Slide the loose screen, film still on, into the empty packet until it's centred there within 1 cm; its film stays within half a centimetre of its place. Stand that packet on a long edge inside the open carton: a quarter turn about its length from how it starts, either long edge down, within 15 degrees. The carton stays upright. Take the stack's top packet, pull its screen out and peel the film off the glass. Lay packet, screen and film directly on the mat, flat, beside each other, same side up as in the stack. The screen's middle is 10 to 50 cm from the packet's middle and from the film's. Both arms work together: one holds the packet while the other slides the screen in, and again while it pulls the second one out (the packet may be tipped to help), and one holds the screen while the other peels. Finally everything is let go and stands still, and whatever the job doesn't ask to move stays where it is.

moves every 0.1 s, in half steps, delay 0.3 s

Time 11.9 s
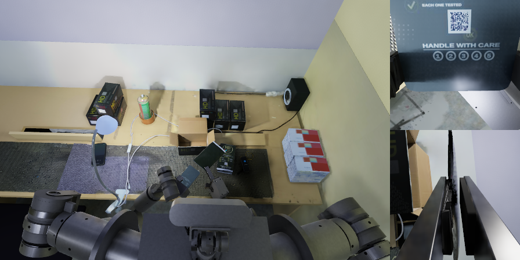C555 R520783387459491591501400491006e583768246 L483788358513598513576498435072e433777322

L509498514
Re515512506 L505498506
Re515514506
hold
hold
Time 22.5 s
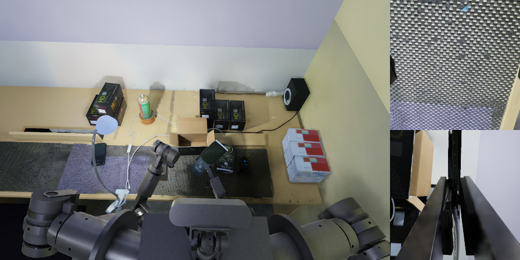C555 R520783389461494592487402488006e585771247 L463801387504600505505505400086e439773324

L491510492e502502493
L497504497e502500496
hold
hold
hold
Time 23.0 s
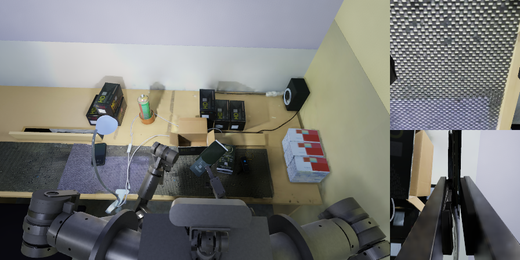C555 R520783389461494592487402488006e585771247 L459805384500600500498500400086e441773320

hold
R502496499495502507500
R504492499490504513500
R507482496476508528500
R511474494466514541500
R508470494468514542500
R509472495465512542500e500494490
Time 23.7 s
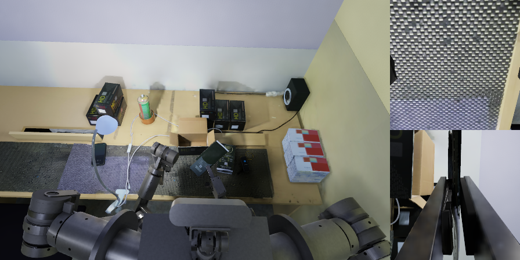C555 R521782388464497593495400495006e585770246 L459805384500600500498500400086e441773320

R507474496472508536500e507504499
R506478498480506529500
R508482504480504529500
R508482506479502531500
R509476514473502540500
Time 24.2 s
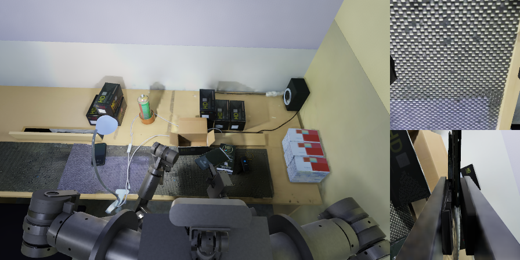C555 R524776387472514595532408523006e583768244 L459805384500600500498500400086e441773320

R510470518465502552500
R512466524459500560500e518548578
R513464525455500565500e517550593
R514460530458502566500
R515462531458506566500
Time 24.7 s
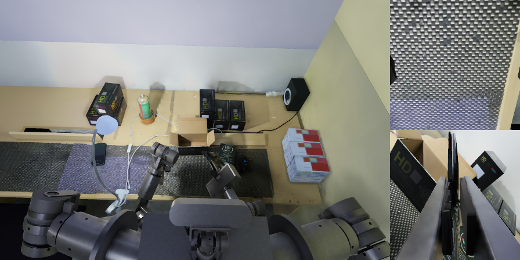C555 R526771390465529589565439546006e584772251 L459805384500600500498500400086e441773320

R511470535459522560500e445478546
R506478542458536553500e433464535
R500482544457546546500
R499486545458554543500
R497482547461556540500e477500607
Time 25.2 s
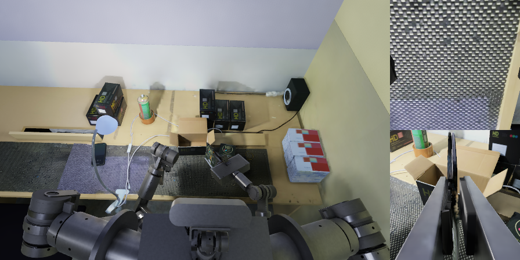C555 R529763398454538580588507547006e578775270 L459805384500600500498500400086e441773320

R497482547461556540500e478494627
R497482549458556537500
R494488546455556537500
R487492544456556534500e474446641
R486500546453556531500e480434639
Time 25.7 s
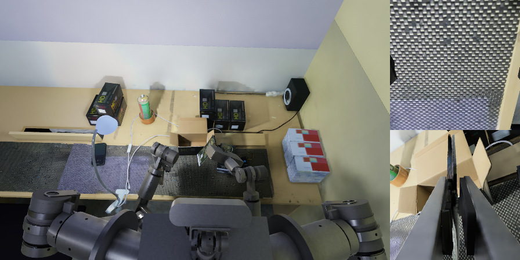C555 R529761409477559578584552486006e568769293 L459805384500600500498500400086e441773320

R487502547450556531500
R486504543449556532500
R482504541450554531500e495408610
R482504541449554529500e513410613
R483516548453552531500
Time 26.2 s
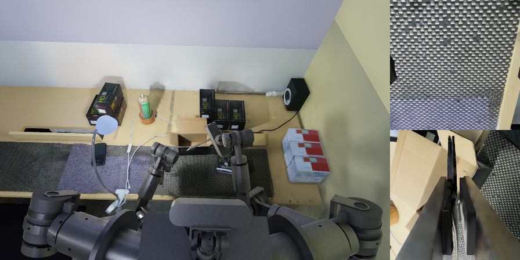C555 R526763420490585551540550424006e560751327 L459805384500600500498500400086e441773320

R480526551457548533500
R477544550466540531500
R475556554475534529500e555480566
R482544538484522521500e548496549
R498526525490512510500
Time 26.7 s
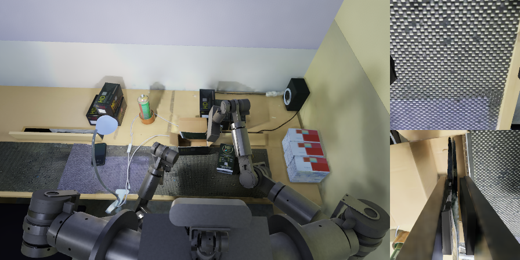C555 R520770432479596517486514402006e563731351 L459805384500600500498500400086e441773320

R498512510495506504500
hold
hold
hold
hold
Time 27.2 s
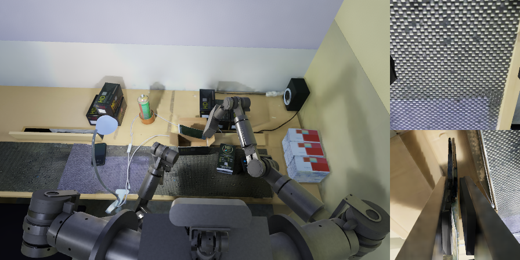C555 R517777439468594510471500404006e572728361 L459805384500600500498500400086e441773320

R503512500
R506524498499500498500
R506544498
R503560500
R502570499
R502576499
R502572499
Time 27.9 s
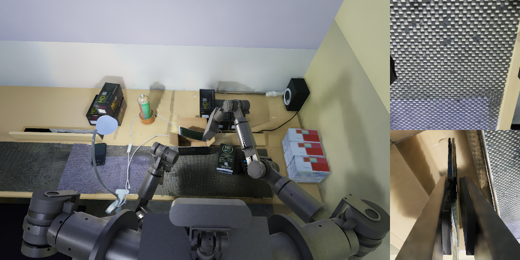C555 R517784439469594510471500404006e572731360 L459805384500600500498500400086e441773320

R503566497
R502546499
R502528499
R500518500
R500518500
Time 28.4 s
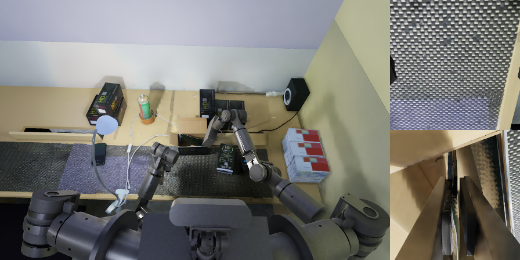C555 R518802439469594510471500404006e575737359 L459805384500600500498500400086e441773320

R500510500
hold
hold
hold
R500500500499500498514
